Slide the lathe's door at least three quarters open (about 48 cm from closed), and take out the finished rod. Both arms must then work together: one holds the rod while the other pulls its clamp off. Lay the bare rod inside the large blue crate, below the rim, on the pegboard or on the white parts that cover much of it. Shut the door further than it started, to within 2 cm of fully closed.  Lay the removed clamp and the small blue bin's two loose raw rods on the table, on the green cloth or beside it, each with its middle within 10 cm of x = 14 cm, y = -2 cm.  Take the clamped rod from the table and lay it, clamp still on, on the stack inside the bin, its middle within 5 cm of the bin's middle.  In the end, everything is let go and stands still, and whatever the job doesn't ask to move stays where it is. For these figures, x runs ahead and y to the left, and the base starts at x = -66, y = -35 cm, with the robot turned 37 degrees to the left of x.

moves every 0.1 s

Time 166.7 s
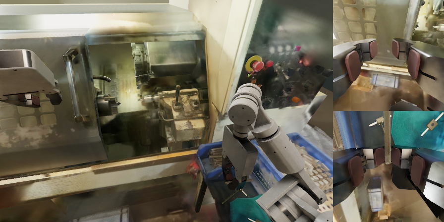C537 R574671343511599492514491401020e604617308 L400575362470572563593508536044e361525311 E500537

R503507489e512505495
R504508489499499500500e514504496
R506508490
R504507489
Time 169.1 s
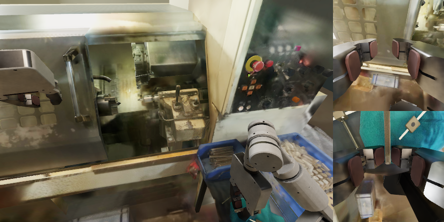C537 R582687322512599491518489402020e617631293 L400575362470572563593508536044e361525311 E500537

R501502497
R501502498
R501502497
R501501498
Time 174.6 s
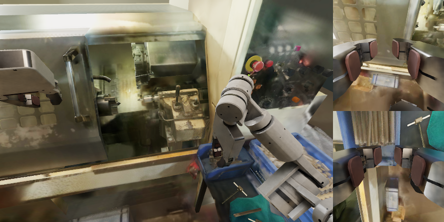C537 R565662369511598516516514402036e603607315 L400575362470572563593508536044e361525311 E500537

R495501512
R495501512502500500500e493502498
R495500513503500500500e493503498
R493501511503500501500
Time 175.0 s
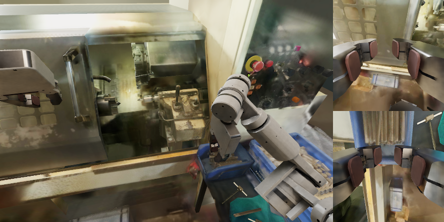C537 R563661376510597521516519403036e602607315 L400575362470572563593508536044e361525311 E500537

R497501507
R499504506501500501500
R499508509502500502500
R500510509502501501500
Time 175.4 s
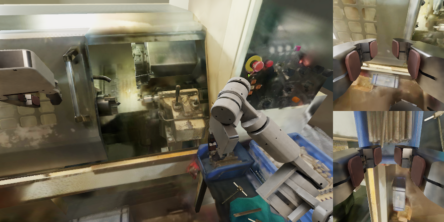C537 R562663379508597523515522404036e603609314 L400575362470572563593508536044e361525311 E500537

R500509507502501501500
R499508506502500501500
R500508506502500501500
R500507506e499509494
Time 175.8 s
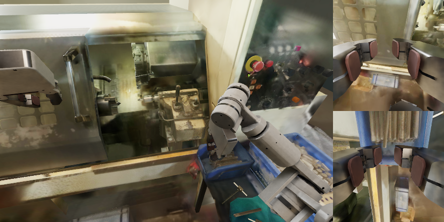C537 R562667382506596526514525404036e605611312 L400575362470572563593508536044e361525311 E500537

R500506505501500501500e498508494
R498505504
R500503502
R501503501501500501500
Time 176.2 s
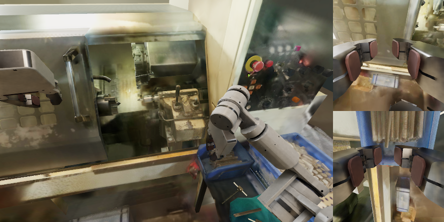C537 R561669384505596527514526405036e604613311 L400575362470572563593508536044e361525311 E500537

R501505502
R501505502501500501500
R501504501
R501504501
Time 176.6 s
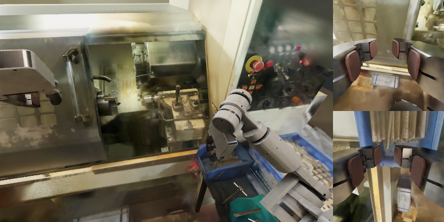C537 R562671385504596528514528405036e606615309 L400575362470572563593508536044e361525311 E500537

R500503502501501500500
R500503502
R500503501
R501502501500500501500
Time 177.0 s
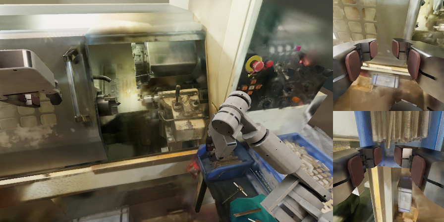C537 R561672385504595529514529405036e606616309 L400575362470572563593508536044e361525311 E500537

R501502501
R501502500e498505496
R500502501e497505496
R498502501
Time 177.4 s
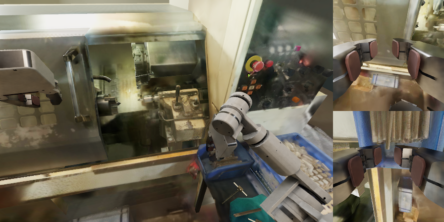C537 R562673386503596529513529405036e606617308 L400575362470572563593508536044e361525311 E500537

R500501501501500501500
R501502500
R501502500
R500502501
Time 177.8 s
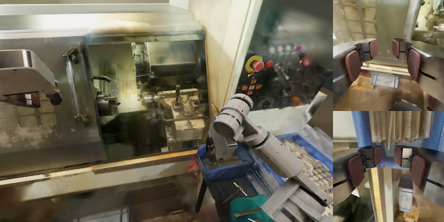C537 R562674386502595530513530405036e607618307 L400575362470572563593508536044e361525311 E500537

R500502501
R501502501
hold
hold
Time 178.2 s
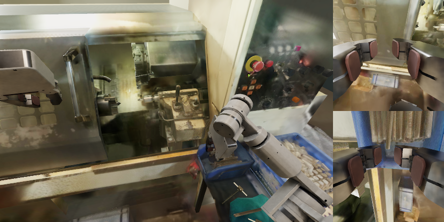C537 R562675386502595530513530405036e607619307 L400575362470572563593508536044e361525311 E500537

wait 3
R500500500
R500501501
R499502501
R500502500
R500502500
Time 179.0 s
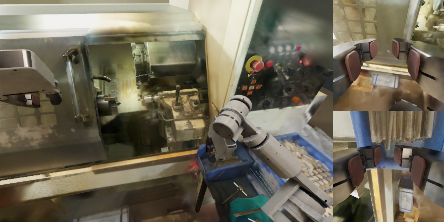C537 R562676387502595530513530405036e607619306 L400575362470572563593508536044e361525311 E500537

R500502501
R500501501501500500500
R500501500
R500502500
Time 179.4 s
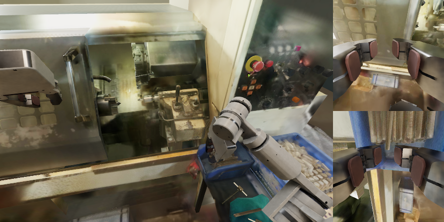C537 R562677387502595531513530406036e607620306 L400575362470572563593508536044e361525311 E500537

R500502501
hold
R500501500
R500502500
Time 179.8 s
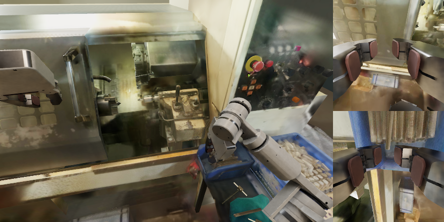C537 R562678387502595531513531406036e608620306 L400575362470572563593508536044e361525311 E500537

R500502501
R500502501
R500502500
R501501500
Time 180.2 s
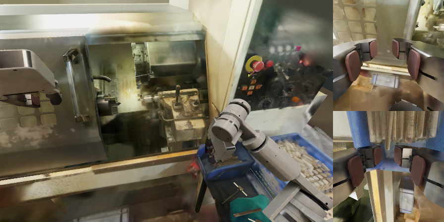C537 R562679387502595531513530406036e608620305 L400575362470572563593508536044e361525311 E500537

R500501501
R500502501
R500502500
R500502500
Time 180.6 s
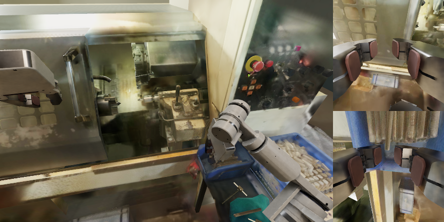C537 R562680388502595531513530406036e608621305 L400575362470572563593508536044e361525311 E500537

R500502501
R500501501
R501501501
R500502501
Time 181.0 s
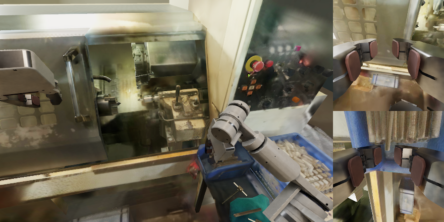C537 R562681388502595531513531406036e608621305 L400575362470572563593508536044e361525311 E500537

R500502500
R500502500
hold
R500501501
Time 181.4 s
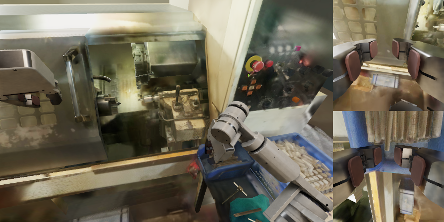C537 R562682388502595531513530406036e608621304 L400575362470572563593508536044e361525311 E500537

R500502501
hold
R500501500
R500501501
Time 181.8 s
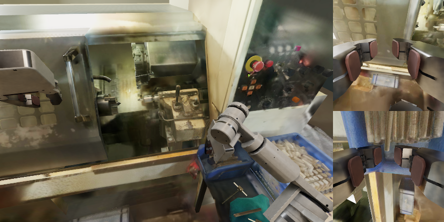C537 R562682388502595531513530406036e608621304 L400575362470572563593508536044e361525311 E500537

R500501501
R501502501
R500502501
R500502500
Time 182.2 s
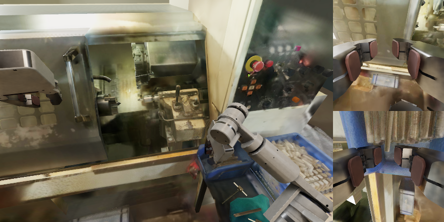C537 R562683389502595531513530406036e608622304 L400575362470572563593508536044e361525311 E500537

R500501501
R500501501
R500502500
R500502501
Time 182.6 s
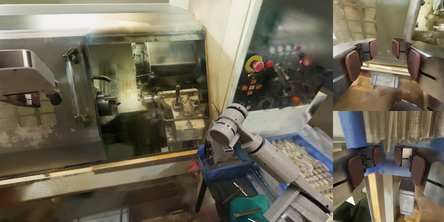C537 R562684389502595531513531406036e608622304 L400575362470572563593508536044e361525311 E500537

hold
R500501500
R500502501
R500502501
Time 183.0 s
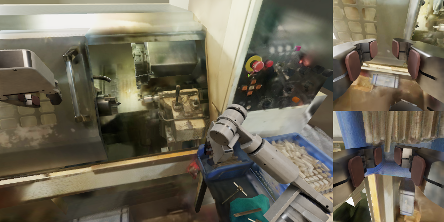C537 R562685389502595531513530406036e609622304 L400575362470572563593508536044e361525311 E500537

R500501501
R500502501
hold
R500500500501500500495
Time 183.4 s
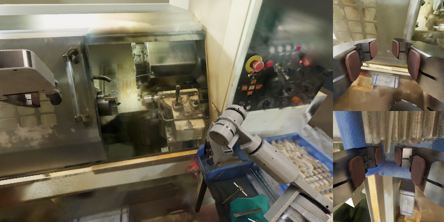C537 R562686390502595531513531406034e609622303 L400575362470572563593508536044e361525311 E500537

hold
hold
hold
hold
R500499500500500500495
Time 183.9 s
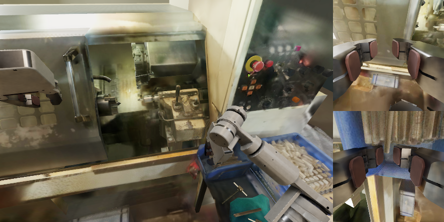C537 R562686390502595532513531406030e609623303 L400575362470572563593508536044e361525311 E500537

R500499500500500500495
hold
hold
hold
hold
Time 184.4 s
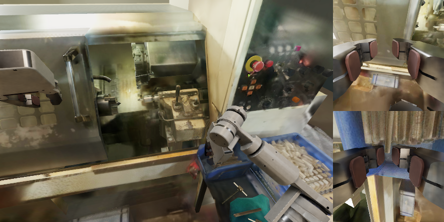C537 R562686390502595532513531406027e609623303 L400575362470572563593508536044e361525311 E500537

R500500500500500500495
R500500500500500500495
hold
hold
